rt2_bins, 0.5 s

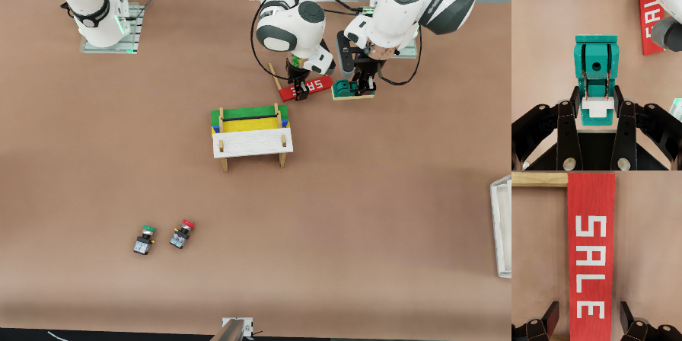R 230 165 11, -1 -1 -100, 95 32 -1, 70. L 321 331 173, 1 0 -100, -100 -8 -1, 45. Camera 891 38 1033, -34 -1 -94, -1 100 0

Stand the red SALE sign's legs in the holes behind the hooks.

0 128 128 128 129 128 128 180 128 128 128 128 128 128 240
